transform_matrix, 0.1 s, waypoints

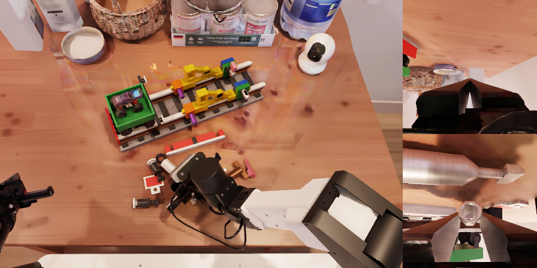R 272 40 23, 51 60 -62, -76 65 0, 23. L 206 349 149, 78 20 -59, -25 97 -1, 0. Camera 3 -4 784, 45 -2 -90, 2 -100 3
right matrix: -0.402 -0.761 0.510 0.272 -0.467 0.649 0.600 0.040 -0.787 0.003 -0.616 0.023; gripper: 0.023
left matrix: -0.568 -0.250 0.784 0.206 -0.151 0.968 0.199 0.349 -0.809 -0.006 -0.588 0.149; gripper: 0.000

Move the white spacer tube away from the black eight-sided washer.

right matrix: -0.402 -0.761 0.510 0.271 -0.466 0.649 0.601 0.041 -0.788 0.004 -0.615 0.045; gripper: 0.010
left matrix: -0.570 -0.248 0.784 0.205 -0.147 0.969 0.199 0.350 -0.809 -0.002 -0.588 0.150
